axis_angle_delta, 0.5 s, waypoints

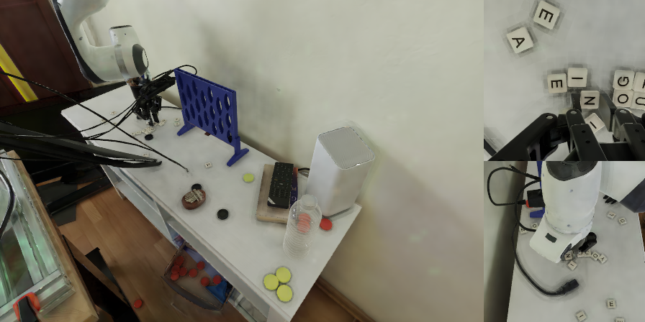R 510 263 15, 0 0 -100, -97 -26 0, 24. Camera 186 -575 569, 50 52 -69, 70 -71 -3

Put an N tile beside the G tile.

position: -0.4 0.3 2.2; rotation: 0.01 -0.10 -0.99 0.6; gripper: 0.0
